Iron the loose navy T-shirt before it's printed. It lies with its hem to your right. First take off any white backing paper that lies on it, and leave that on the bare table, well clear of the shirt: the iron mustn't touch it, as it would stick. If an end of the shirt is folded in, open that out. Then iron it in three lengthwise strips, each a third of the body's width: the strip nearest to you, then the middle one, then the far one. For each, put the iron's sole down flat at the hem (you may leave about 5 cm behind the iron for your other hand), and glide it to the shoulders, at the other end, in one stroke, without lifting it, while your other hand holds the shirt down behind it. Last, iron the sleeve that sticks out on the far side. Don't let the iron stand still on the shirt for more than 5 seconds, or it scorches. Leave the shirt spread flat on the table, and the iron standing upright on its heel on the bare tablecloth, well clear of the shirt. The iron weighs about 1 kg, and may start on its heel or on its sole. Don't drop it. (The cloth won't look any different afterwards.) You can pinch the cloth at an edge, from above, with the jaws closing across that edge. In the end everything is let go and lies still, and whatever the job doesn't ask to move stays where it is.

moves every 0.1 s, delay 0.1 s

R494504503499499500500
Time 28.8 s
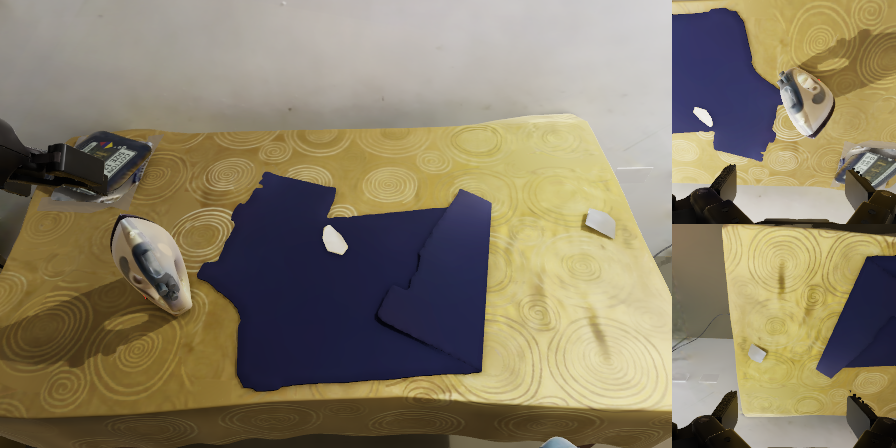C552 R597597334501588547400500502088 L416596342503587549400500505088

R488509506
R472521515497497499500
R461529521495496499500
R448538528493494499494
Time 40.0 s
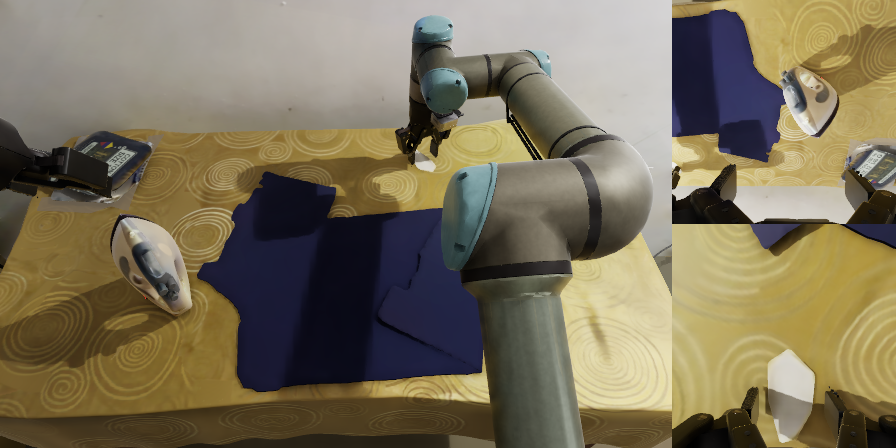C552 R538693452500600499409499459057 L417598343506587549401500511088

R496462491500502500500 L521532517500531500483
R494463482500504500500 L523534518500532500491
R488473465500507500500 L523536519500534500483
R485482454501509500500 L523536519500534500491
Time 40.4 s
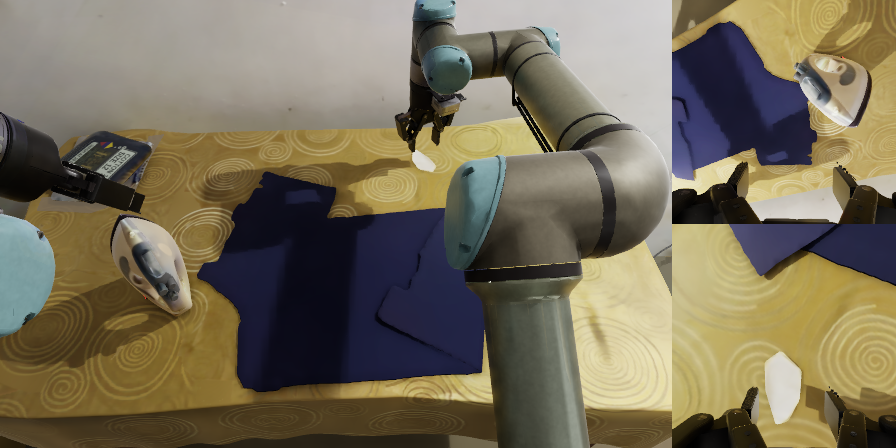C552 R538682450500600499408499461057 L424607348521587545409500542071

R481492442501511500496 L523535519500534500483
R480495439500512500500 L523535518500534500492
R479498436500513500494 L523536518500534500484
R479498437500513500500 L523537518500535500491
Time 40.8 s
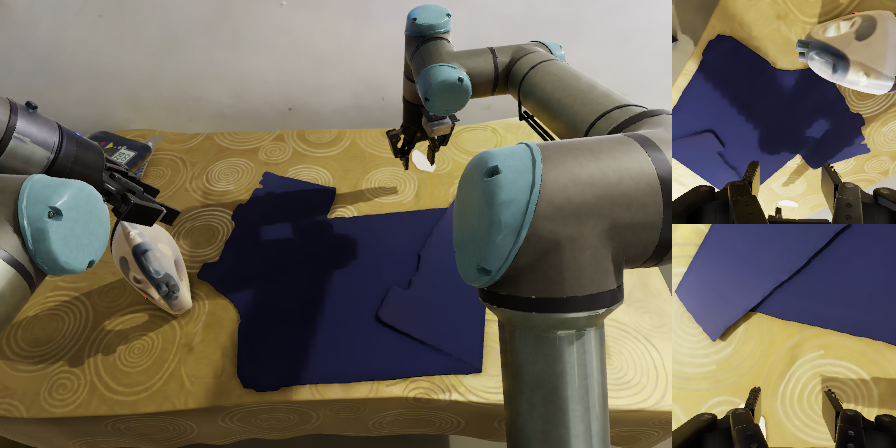C552 R531678428500600499403499475053 L433621356540587529440501580054

R479498436500513500500 L523541518500534500483
R479498436500513500500 L523545518500534500491
R479498436500513500500 L523551518500534500484
R479499436500513500500 L523554518500535500492
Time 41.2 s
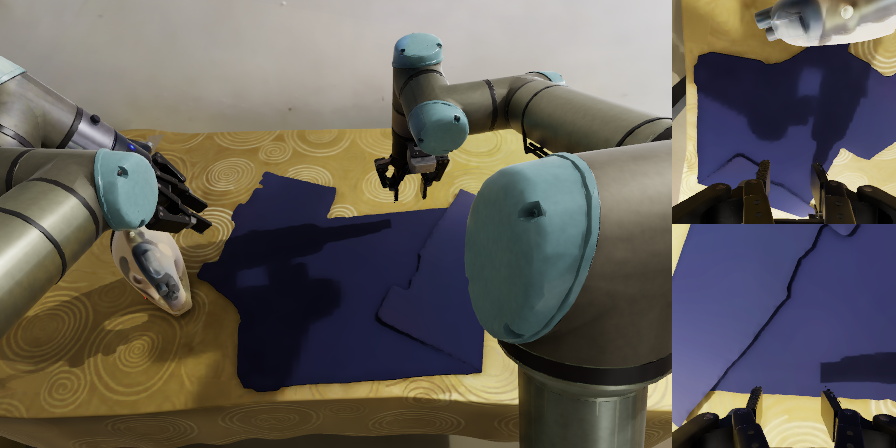C552 R524678404500600499400499492051 L441637362548587510479500598037

R479499437500512500494 L522555518500534500483
R479499436501512500494 L522555518500534499491
R480498436501513500492 L523555518500534499483
R480499436500513499500 L523556517500535500491
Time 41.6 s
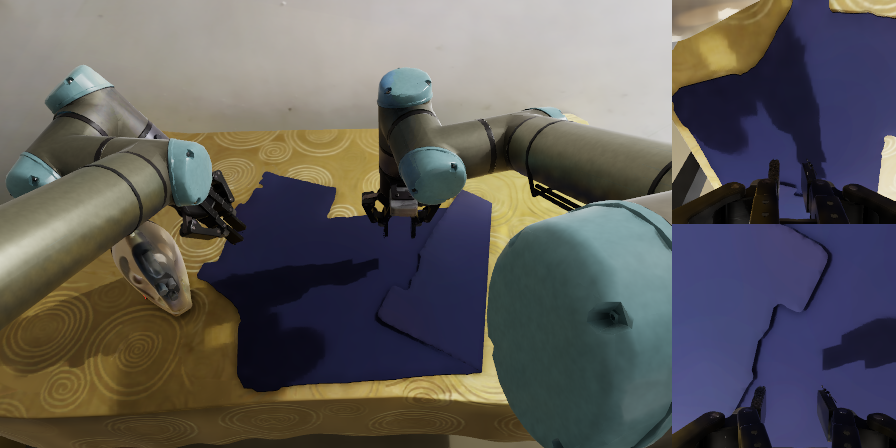C552 R518678384499600500400500506045 L449654368549587491517500599021

R482502442500512500500 L522555517500533500484
R483506448500510500500 L520556517500533500492
R487510462500508500500 L516551514500526500489
R490513472500505500500 L512547511500520500500
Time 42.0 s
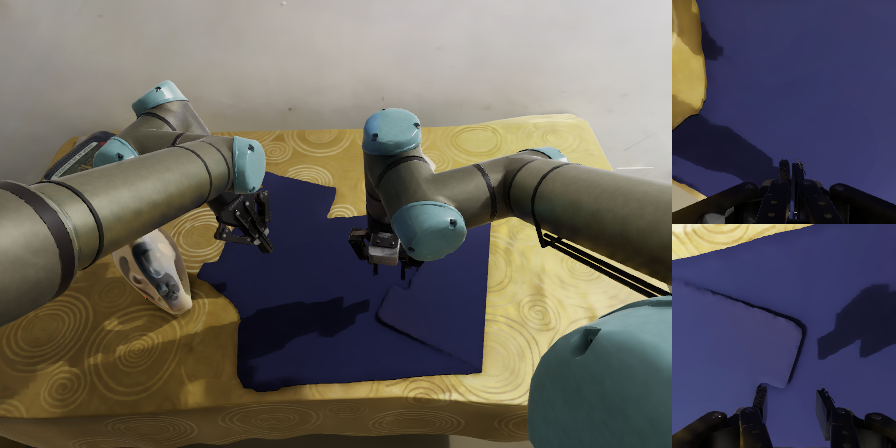C552 R511679360500600500403500522043 L457677375540587470560500580004

R495512487 L506533505500510500500
R498511494 L503523503500505500500
R499505500 L501510500
R499504499 L500505500
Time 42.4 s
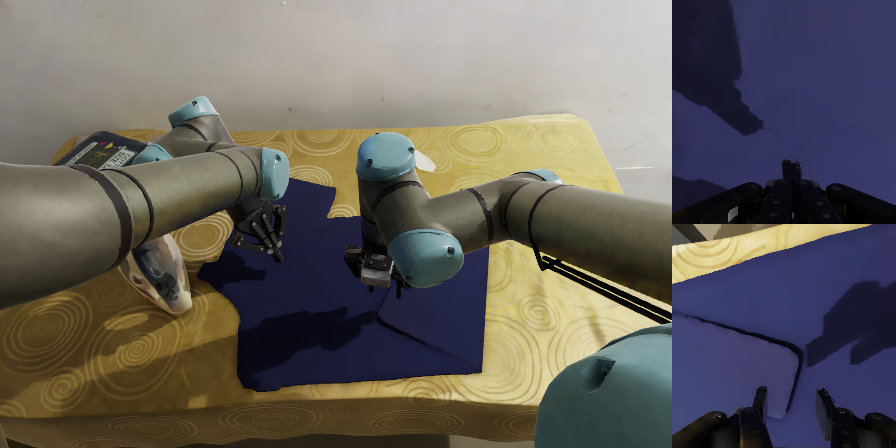C552 R509683355500600500403500526043 L460688377535587465571500571000

hold
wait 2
R499504499 L500504500
R500507499 L500507500
R500514499 L501511500
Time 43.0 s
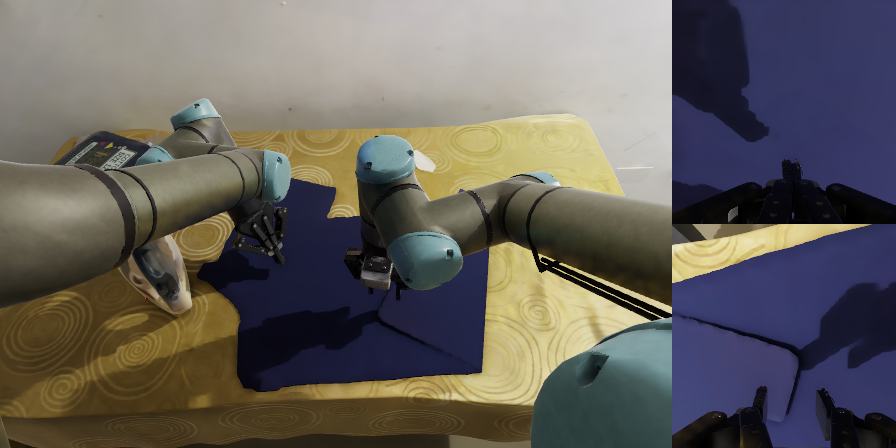C552 R509684355500600500403500525043 L460689377535587465571500571000

R500518500 L500513499
R500519500 L500512499
R500516500 L500509499
R500512499 L500507499
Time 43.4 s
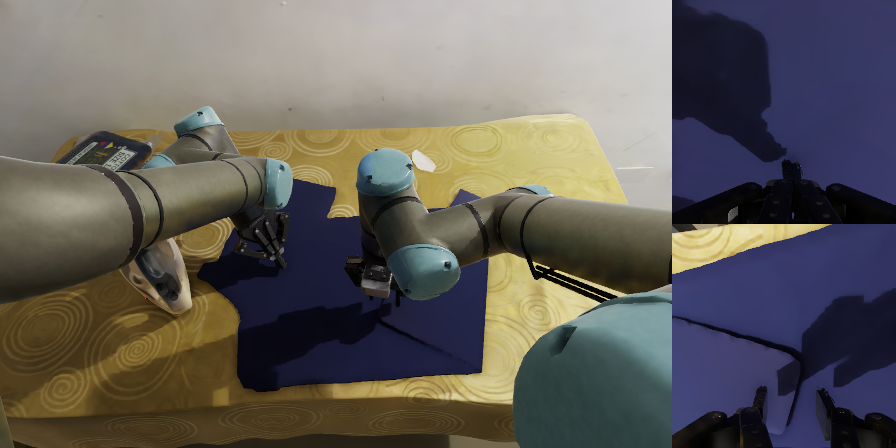C552 R509690355500600500403500525043 L460693377535587465571500571000

R500510499 L500506499
R500507499 L500504500
R500505500 L500503500
R500502500
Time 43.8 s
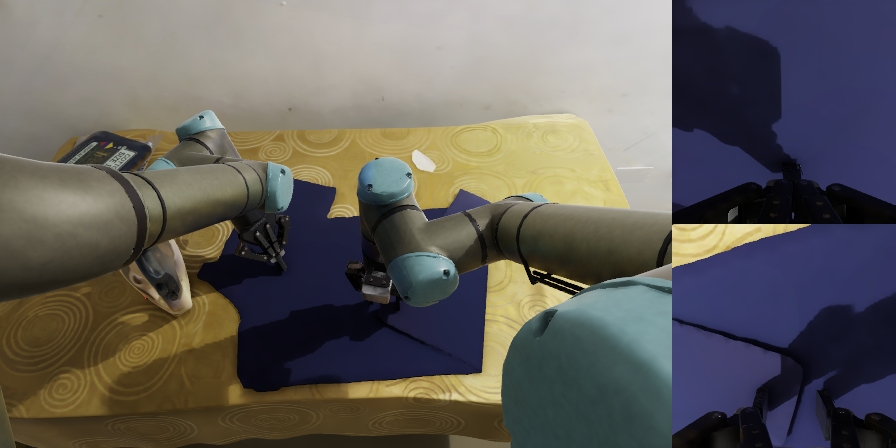C552 R509693355500600500403500525043 L460695377535587465571500571000

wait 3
R500502500 L500501500
R500502500 L500502500
R500502500 L500502499
hold
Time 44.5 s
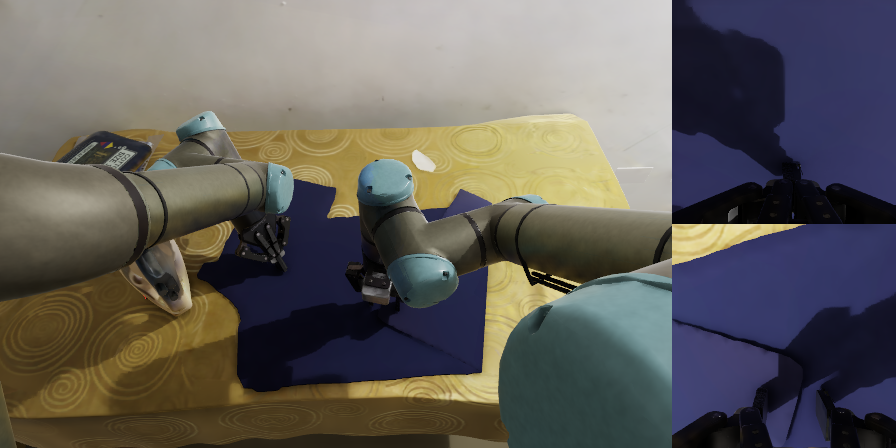C552 R509694355500600500403500525043 L460695377535587465571500571000

hold
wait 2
R500501500
R500502500
R500502500
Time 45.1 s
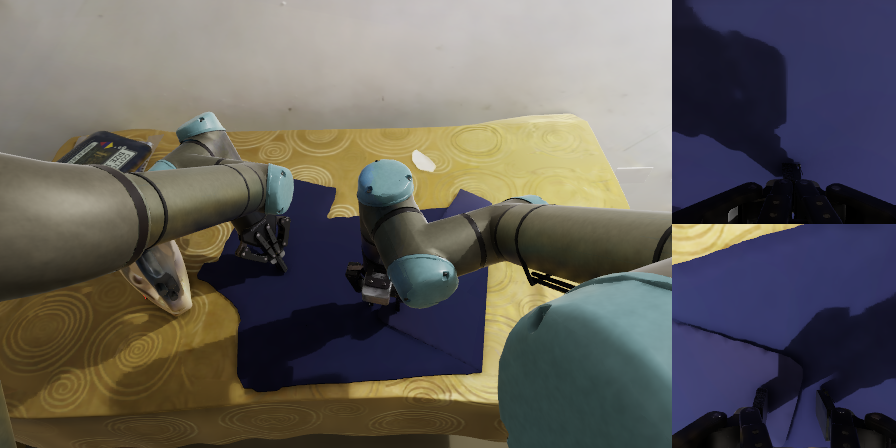C552 R509694355500600500403500525043 L460696377535587465571500571000

hold
hold
hold
R500501500
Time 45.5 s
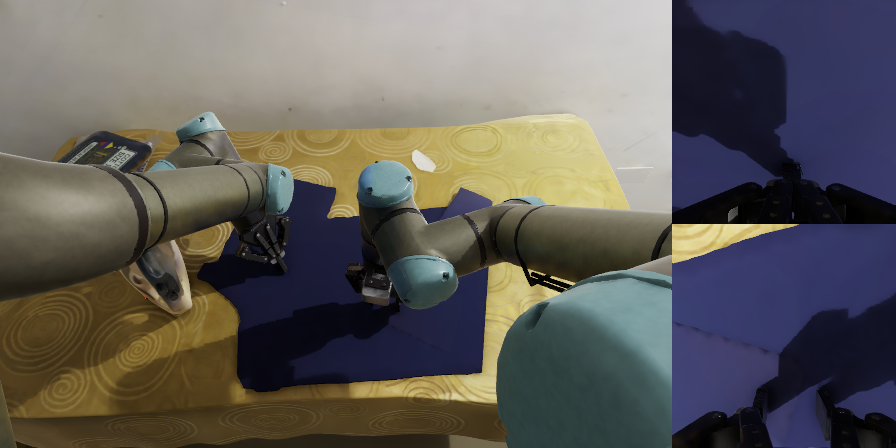C552 R509695355500600500403500525043 L460696377535587465571500571000

R500502500
hold
hold
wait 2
R500500500500501500485
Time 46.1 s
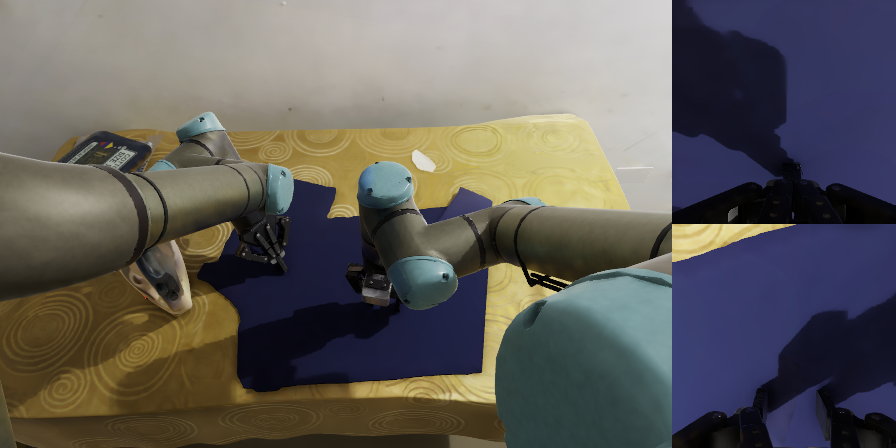C552 R509695355500600500403500525043 L460696377535587465571500571000

R500499500500501500485
R500499500500501500473
R500496499500500500486
R500497500500500500473
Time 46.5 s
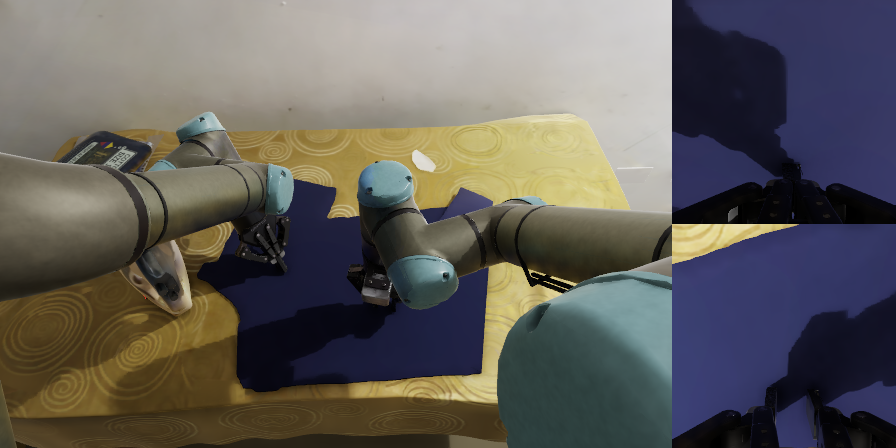C552 R509695355500600500404500526022 L460696377535587465571500571000

R501495499500500500484
R500497500500500500484
R500497501500500500484
R500498501
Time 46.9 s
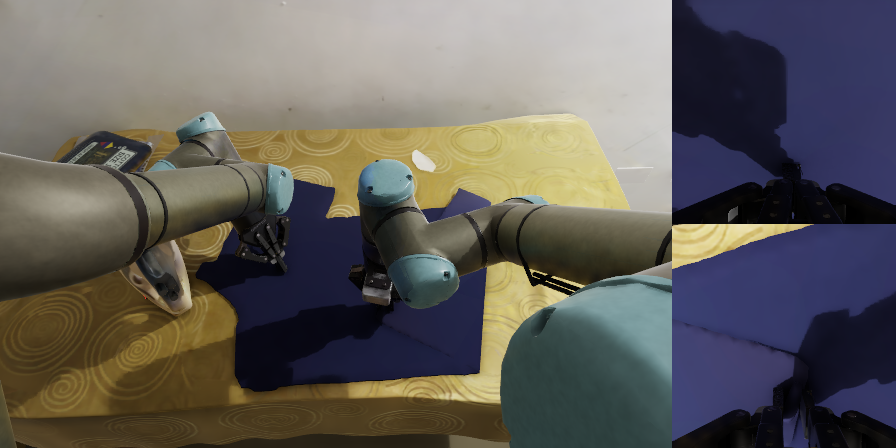C552 R510694355500600500404500526016 L460696377535587465571500571000

R500498501
hold
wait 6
R501493500
R502486500
